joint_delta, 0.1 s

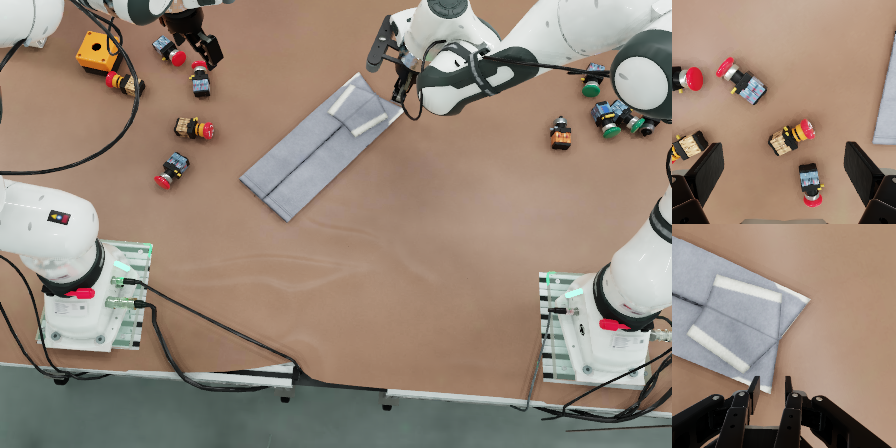R joints 25 27 17 -121 -17 157 -17, 457 -97 62, 12 14 -98, 95 -32 7, 31. L joints -7 -8 -16 -140 -5 133 16, 426 332 201, 0 0 -100, -62 -79 -1, 89. Camera -303 15 1217, 35 1 -94, 6 -100 1

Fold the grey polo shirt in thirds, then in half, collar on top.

R465505528496550508493501 L500506500506501497499501
